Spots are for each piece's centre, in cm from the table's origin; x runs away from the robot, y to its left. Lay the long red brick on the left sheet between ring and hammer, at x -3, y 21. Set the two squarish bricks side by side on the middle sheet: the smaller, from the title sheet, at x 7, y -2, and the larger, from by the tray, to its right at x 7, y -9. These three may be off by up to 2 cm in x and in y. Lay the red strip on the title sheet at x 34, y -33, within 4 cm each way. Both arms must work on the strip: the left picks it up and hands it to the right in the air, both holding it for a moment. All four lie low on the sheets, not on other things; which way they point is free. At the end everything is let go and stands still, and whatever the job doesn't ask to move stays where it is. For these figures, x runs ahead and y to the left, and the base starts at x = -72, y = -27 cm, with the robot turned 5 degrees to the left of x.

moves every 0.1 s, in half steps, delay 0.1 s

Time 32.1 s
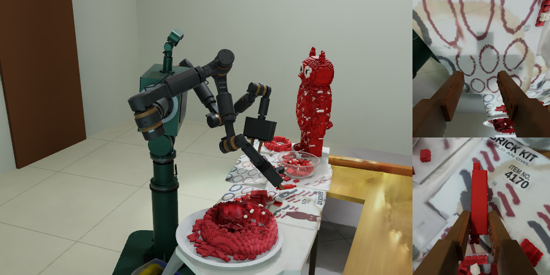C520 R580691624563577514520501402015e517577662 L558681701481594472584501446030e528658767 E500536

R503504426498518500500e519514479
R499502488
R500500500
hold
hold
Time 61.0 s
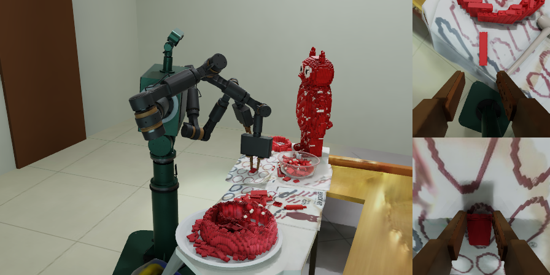C520 R558700696495599489590500455026e504581680 L558680767531594511531501405028e495678758 E500536

R502500500500500500507
hold
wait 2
R500494502
R500488502
R500484502
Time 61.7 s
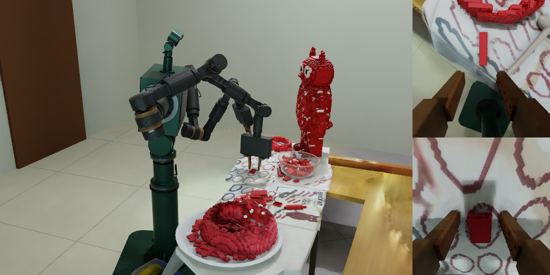C520 R558699696494599489589500455036e504581680 L558680767531594511531501405028e495678758 E500536

R502480502
R502480502
R502480504
R502480504
R502480502
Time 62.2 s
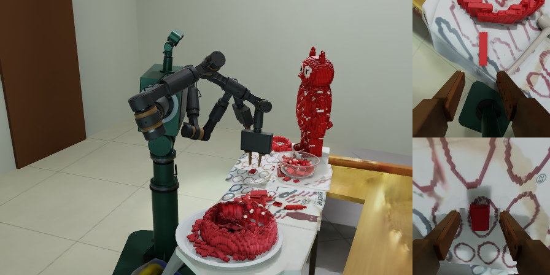C520 R558694696494599489589500455036e503579680 L558680767531594511531501405028e495678758 E500536

R500488500
R500498502e506494494
R500500500e508496493
hold
hold
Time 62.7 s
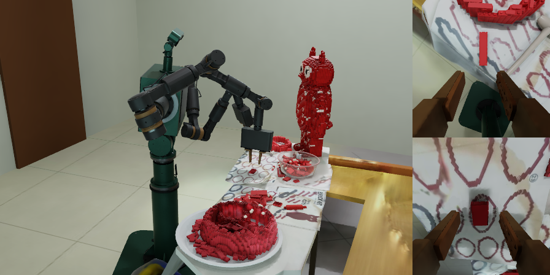C520 R558692697495599489589500455036e503577679 L558680767531594511531501405028e495678758 E500536

hold
R509502487502508498500e507496491
R533504448506534494500e519488477
R555504394509568489500e531478456
R568502345511594483500e538466437
R563498303511612481500e541460423
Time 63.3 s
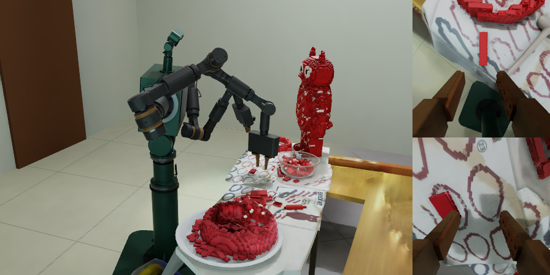C520 R567693681499600496567498426036e507573672 L558680767531594511531501405028e495678758 E500536

R546496281509620479500e537458415
R519494272505620480500e530458412
R486494290503608482500e521464420
R473494335499584486500e514472437
R476498401500550494500e508484461
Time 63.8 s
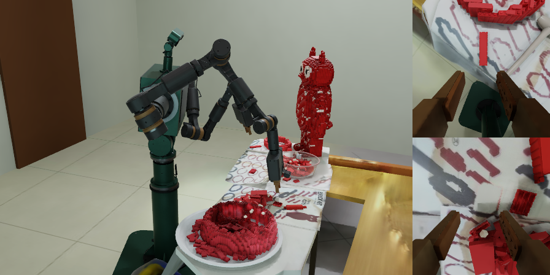C520 R574692624515599494467499406036e515564652 L558680767531594511531501405028e495678758 E500536

R490498465502518498500e503494484
R498500494
hold
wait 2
R500506498
R502510498498498500500
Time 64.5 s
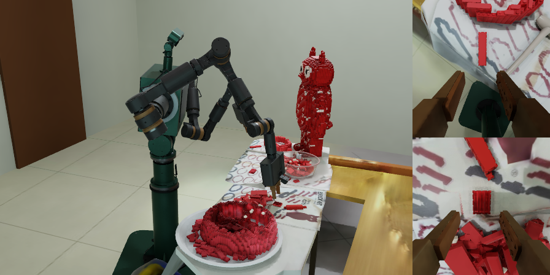C520 R571692615516598492452500412036e516562648 L558680767531594511531501405028e495678758 E500536

R502510498
R502510498
R502510498
R500508500
R500508500
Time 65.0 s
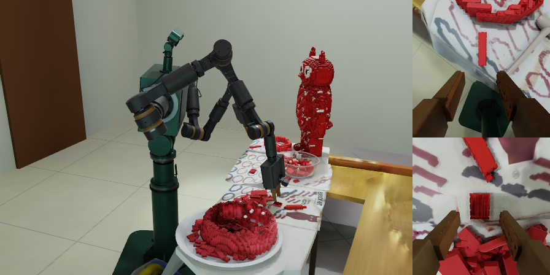C520 R571694615516598491452499412036e518564647 L558680767531594511531501405028e495678758 E500536

R500508500
R500506500
R502506500
R502504500
R500504500
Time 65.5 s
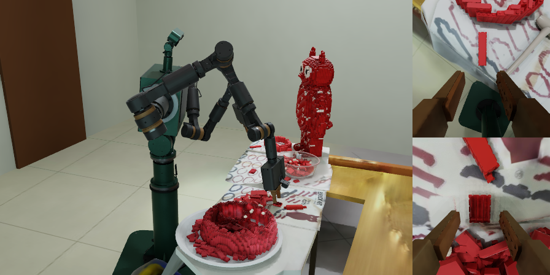C520 R572696615516598491452499412036e519565646 L558680767531594511531501405028e495678758 E500536

R500504498
R500504500
R500506500
R500506500
R500504500
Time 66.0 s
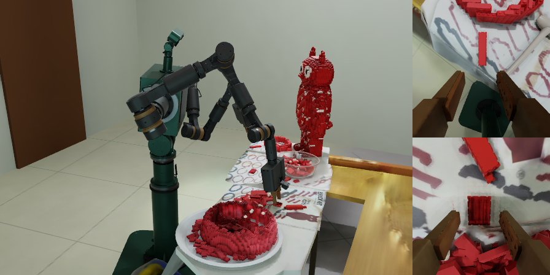C520 R572697614516598491452499412036e519565646 L558680767531594511531501405028e495678758 E500536

R502504500
R500506500
R500506500
R500504500
hold
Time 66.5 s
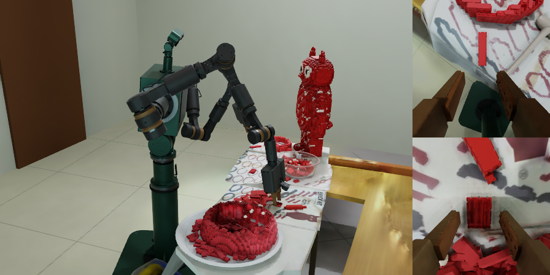C520 R572698614515598491452499412036e520566645 L558680767531594511531501405028e495678758 E500536

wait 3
R502506500
R502512500
R500510498
R500506500
R500502500500498500480
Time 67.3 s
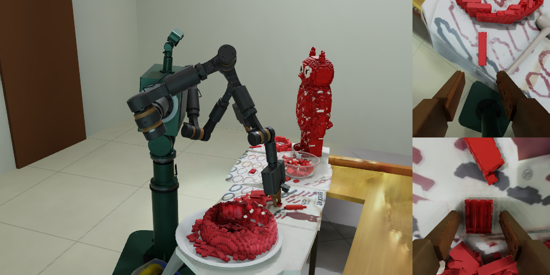C520 R572700614515598491453499412036e521567645 L558680767531594511531501405028e495678758 E500536

R500500500500498500480
R500500500500500500489
R500500500500500500494
R500500500500500500494
R500500500500500500494
R500494500500500500504
R500486500
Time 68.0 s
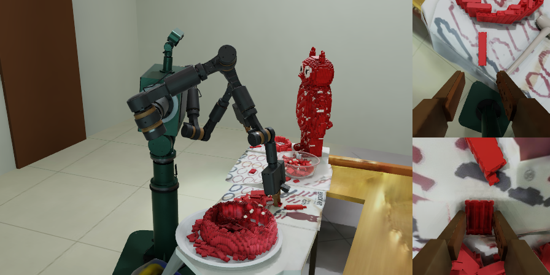C520 R572700614516598491453500411023e521567645 L558680767531594511531501405028e495678758 E500536

R502480500
R502478500
R498476500
R496474502
R494474504
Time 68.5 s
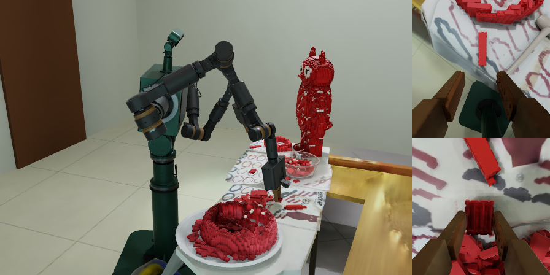C520 R572695614516598492453500412023e519564646 L558680767531594511531501405028e495678758 E500536

R492474505
R496484502
R500496500
hold
hold
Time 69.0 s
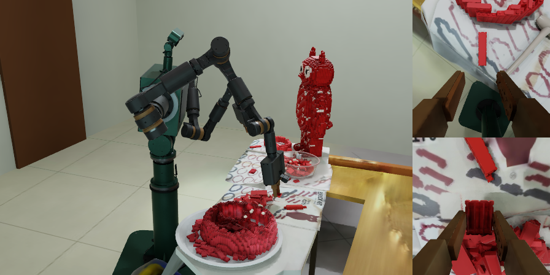C520 R571690615516598492453500412023e515562649 L558680767531594511531501405028e495678758 E500536

R509502539500482502500e497504512
R522510643500438504500e487510543
R520518759500390504500e473516574
R495516831502364502500e462522591
R458508840504362500500e454524591
R434500787504384496500e457520575
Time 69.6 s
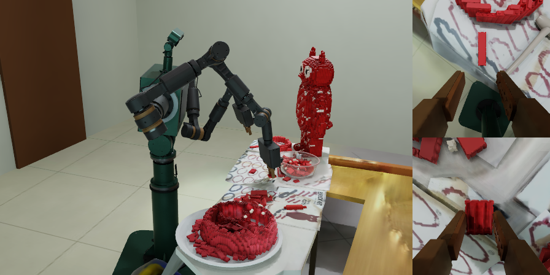C520 R572693673515599505538499407023e510565662 L558680767531594511531501405028e495678758 E500536

R446496680504428494500e471512546
R475498572502474498500e487504519
R495500512
hold
hold
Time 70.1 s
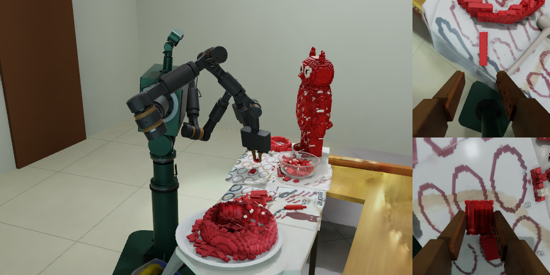C520 R562693706512598513575499434023e504568672 L558680767531594511531501405028e495678758 E500536

hold
R502508504
R503518508
R502522506
R502524506
R502520504
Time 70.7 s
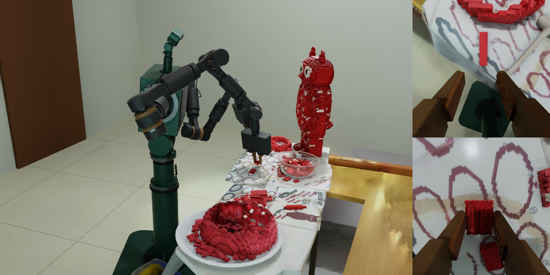C520 R563697707512598513575499434023e506570673 L558680767531594511531501405028e495678758 E500536

R500518504
R500512502
R500508502
R500504502500500500514
R500500500500500500514
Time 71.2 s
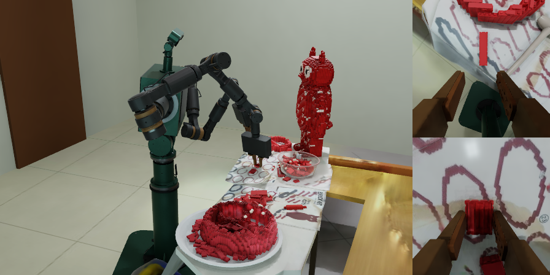C520 R564700707512598513575499434026e507573673 L558680767531594511531501405028e495678758 E500536

R500500500500500500507
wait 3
R500494498
R500488498
R498482498
R496478496
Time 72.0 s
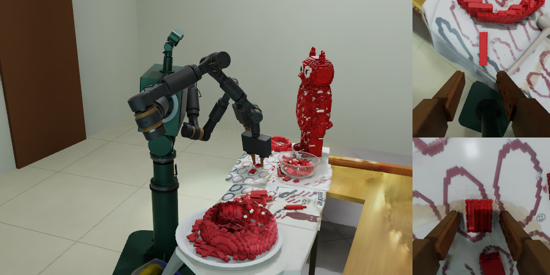C520 R564699707512598513575499434036e507572673 L558680767531594511531501405028e495678758 E500536

R498476496
R498476496
R498476496
R498476498
R498474498
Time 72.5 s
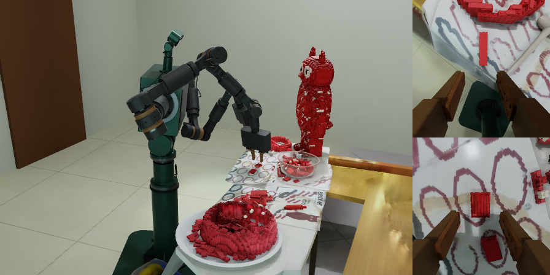C520 R563693706512598513575499434036e504567673 L558680767531594511531501405028e495678758 E500536

R498474496
R500476496
R498476496
R498476496
R498476498
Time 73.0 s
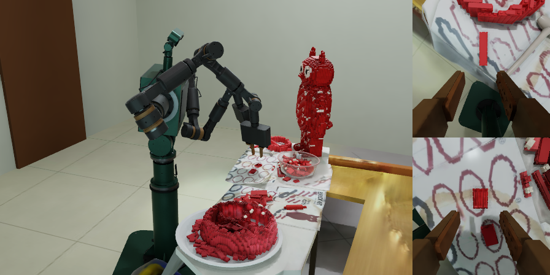C520 R562686706512598513575499434036e501563672 L558680767531594511531501405028e495678758 E500536

R500486500
hold
hold
hold
hold
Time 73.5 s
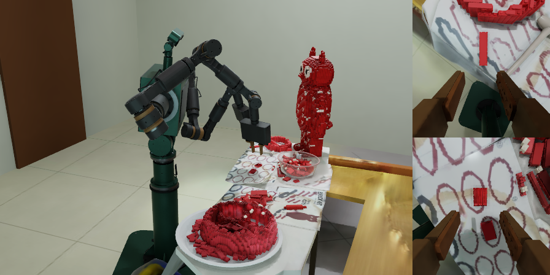C520 R562683705512598513575499434036e499561672 L558680767531594511531501405028e495678758 E500536

hold
hold
hold
hold
hold
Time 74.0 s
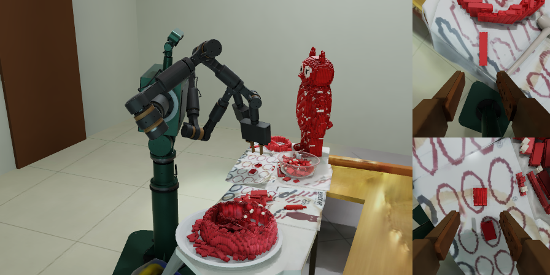C520 R562683705512598513575499434036e499561672 L558680767531594511531501405028e495678758 E500536

hold
hold
hold
hold
hold
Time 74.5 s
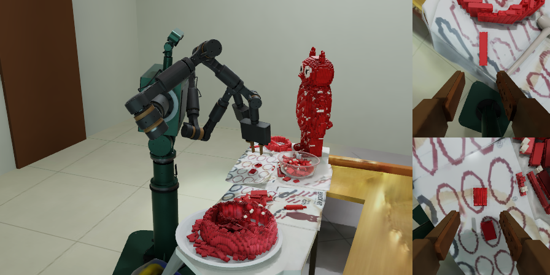C520 R562683705512598513575499434036e499561672 L558680767531594511531501405028e495678758 E500536

done
